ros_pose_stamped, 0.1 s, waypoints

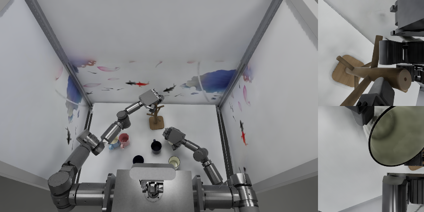R 460 -135 97, 33 -22 -92, -84 -52 -18, 66, tips -58 -56 143, -82 -138 145, -52 -146 140, -6 -90 65. L 635 10 286, 0 -13 -99, 89 -45 5, 0, tips -57 96 113, -59 120 117, -22 94 84, -11 105 32. Camera -106 -17 1418, 54 0 -84, 2 -100 1
right_pose: {position: {x: 0.4597, y: -0.1347, z: 0.0967}, orientation: {x: 0.847, y: -0.491, z: 0.203, w: 0.012}}
right_gripper: {position: 0.0662}
right_thumb: {thumb_x: -0.0577, thumb_y: -0.0555, thumb_z: 0.1430}
right_index: {index_x: -0.0820, index_y: -0.1382, index_z: 0.1453}
right_middle: {middle_x: -0.0517, middle_y: -0.1460, middle_z: 0.1400}
right_ring: {ring_x: -0.0055, ring_y: -0.0902, ring_z: 0.0648}
left_pose: {position: {x: 0.6347, y: 0.0100, z: 0.2861}, orientation: {x: 0.850, y: 0.523, z: -0.035, w: 0.053}}
left_gripper: {position: 0.0000}
left_thumb: {thumb_x: -0.0566, thumb_y: 0.0958, thumb_z: 0.1128}
left_index: {index_x: -0.0586, index_y: 0.1203, index_z: 0.1170}
left_middle: {middle_x: -0.0218, middle_y: 0.0935, middle_z: 0.0840}
left_ring: {ring_x: -0.0111, ring_y: 0.1049, ring_z: 0.0321}

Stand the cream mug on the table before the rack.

right_pose: {position: {x: 0.4598, y: -0.1346, z: 0.0939}, orientation: {x: 0.849, y: -0.486, z: 0.205, w: 0.009}}
right_gripper: {position: 0.0560}
right_thumb: {thumb_x: -0.0572, thumb_y: -0.0554, thumb_z: 0.1429}
right_index: {index_x: -0.0818, index_y: -0.1379, index_z: 0.1452}
right_middle: {middle_x: -0.0515, middle_y: -0.1457, middle_z: 0.1399}
right_ring: {ring_x: -0.0056, ring_y: -0.0900, ring_z: 0.0638}
left_pose: {position: {x: 0.6334, y: 0.0075, z: 0.2875}, orientation: {x: 0.851, y: 0.521, z: -0.037, w: 0.054}}
left_thumb: {thumb_x: -0.0567, thumb_y: 0.0950, thumb_z: 0.1138}
left_index: {index_x: -0.0580, index_y: 0.1186, index_z: 0.1160}
left_middle: {middle_x: -0.0217, middle_y: 0.0932, middle_z: 0.0834}
left_ring: {ring_x: -0.0111, ring_y: 0.1049, ring_z: 0.0323}
